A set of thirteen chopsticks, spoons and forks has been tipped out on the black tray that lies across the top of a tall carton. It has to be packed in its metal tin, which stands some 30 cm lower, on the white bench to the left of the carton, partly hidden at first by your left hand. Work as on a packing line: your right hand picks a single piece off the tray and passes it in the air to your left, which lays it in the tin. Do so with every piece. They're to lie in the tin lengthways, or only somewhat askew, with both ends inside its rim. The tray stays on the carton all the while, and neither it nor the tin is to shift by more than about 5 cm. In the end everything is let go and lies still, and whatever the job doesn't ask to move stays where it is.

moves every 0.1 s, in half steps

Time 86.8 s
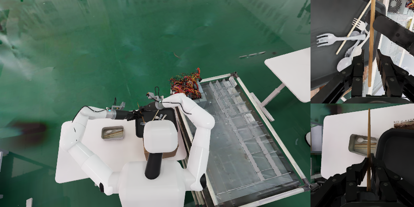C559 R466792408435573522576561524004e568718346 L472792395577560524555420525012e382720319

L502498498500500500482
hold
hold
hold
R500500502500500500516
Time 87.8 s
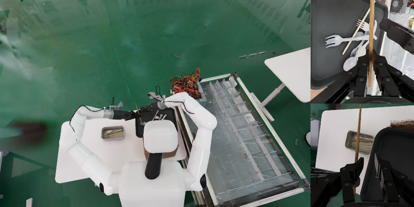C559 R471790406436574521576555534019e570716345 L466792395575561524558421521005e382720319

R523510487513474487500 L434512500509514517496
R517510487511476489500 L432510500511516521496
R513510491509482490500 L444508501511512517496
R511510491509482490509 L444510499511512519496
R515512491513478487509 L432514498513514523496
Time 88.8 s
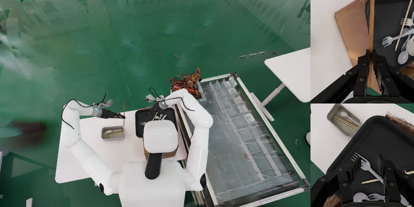C559 R479796402446583513563530571028e565714347 L435798395556579523583445488005e386714322

R517516491511478487500 L434524500511516523496
R512514493509482488500 L446520501509512519496
R512512493511480489500 L450524499507512518496e500492498
R519516491511478487500 L440528501511518523496
R517514491509482488500 L448524503507512518496
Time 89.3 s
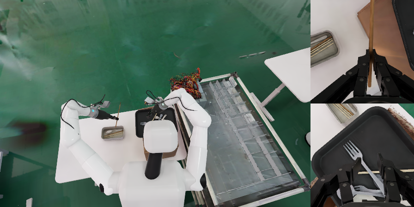C559 R482799401452587512551516585028e562713347 L420804395544587523588462472005e386712321

R514514493509482490500 L452528501507514518496
R518516493511476487500 L444538501507520522496
R516514493509480488500 L452534499505516518496
R514514493509482488500 L456540500505514518496
R519516491509478486500 L450548501505520520496
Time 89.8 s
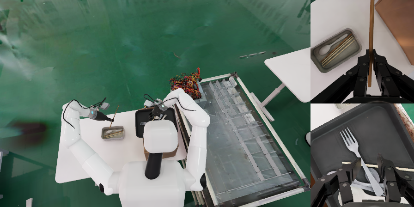C559 R486802399458590511535504594028e561713347 L408812396533592523588480456005e386713322

R515514491507480488500 L452544497503516518496
R514512495507482490500 L460546498501516518496
R516514495509480488500 L460554500503522518496
R516512495509484488500 L460554500501518516496
R512512493507484490500 L464554500501518516496
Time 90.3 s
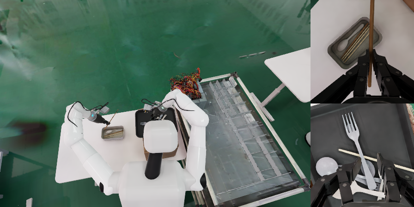C559 R489805398465593511518495598028e559712347 L397825395522595520581494442005e387718324

R512510495507482490500 L466560502503522518496
R512512495507484490500 L470560498501522516496
R512510495506486492500 L472562496501520516496
R512510495506486492500e500486496 L474568499501522516496
R514508499506488492500e498486496 L476568499499522514496
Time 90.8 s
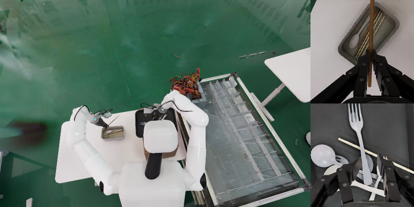C559 R492807397470595512504489599028e558711347 L390841395512598519568506426005e388724326

R508506496504488494500 L478568499501520516496
R508506496504488494500 L486568503503522516496
R510508497504490494500 L484572497501522514496
R508508496504490494500 L482574497501522516496
R508506500504492494500 L488572499503522516496
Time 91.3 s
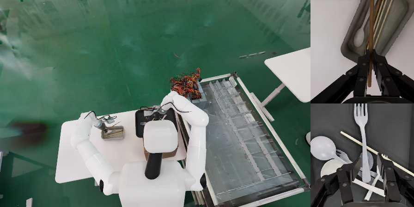C559 R493809396473595513494485599028e558710347 L386858395502598519551515415005e389732327

R508504500502494496500 L490564501503520514496
R504504498 L490542499504514508496
R504504498500498498500 L494532500504512508496
R504504498500496498500 L490532499504510508496
R506504498 L492534498502510508496
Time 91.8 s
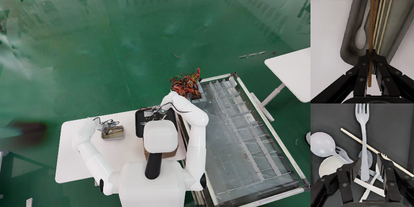C559 R494809396474596513490484598028e558710347 L384869395497597522540522411005e389736327

R504504498500498498500 L494528500502508506496
R504504498 L498522500502508504496
R504504498 L498518500502506504496
R504504496 L496516498502506504496
R504504496502498498500 L496516498502506504496
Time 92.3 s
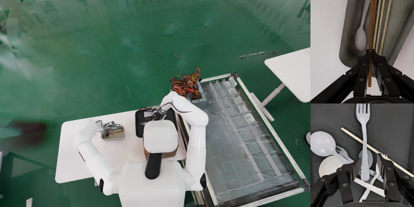C559 R494809396475596513489483598028e558710347 L383873396494597524534525409005e389739327

R504504498 L494516498502504504496
R506502502 L494514500500504504496
R506502502 L498508500
R504502502e496492498 L502504500
Re494492500
